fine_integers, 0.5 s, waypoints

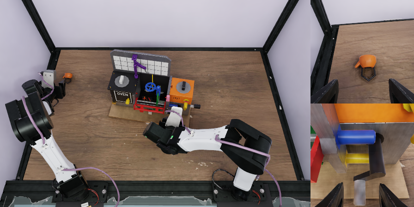R 280 -54 77, 82 -15 -55, -18 -98 0, 37. L 479 473 78, 92 -10 -37, -11 -99 0, 56. Camera -178 25 979, 51 -1 -86, 0 -100 1
27958,-5380,7744,26760,-2399,14517,3738,47852,47275,7756,25512,-1384,17310,5635

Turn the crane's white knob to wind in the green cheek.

28283,-5134,6555,27096,-2210,14185,3830,47852,47276,7757,25512,-1384,17310,5610
